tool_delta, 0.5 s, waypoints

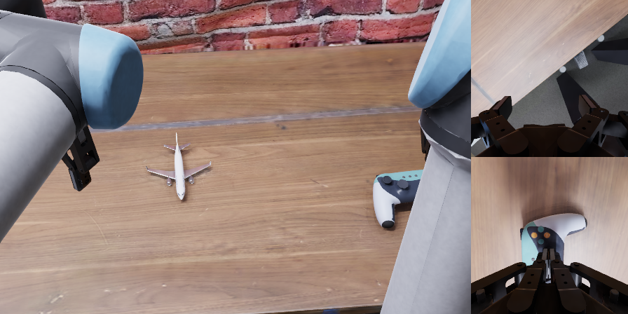R 354 767 736, 0 100 0, 16 0 -99, 1. L -224 524 510, 1 100 0, 83 -1 -56, 85. Camera 845, 0 70 71, 100 0 0

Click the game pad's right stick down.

R500500504500500500499 L500500500
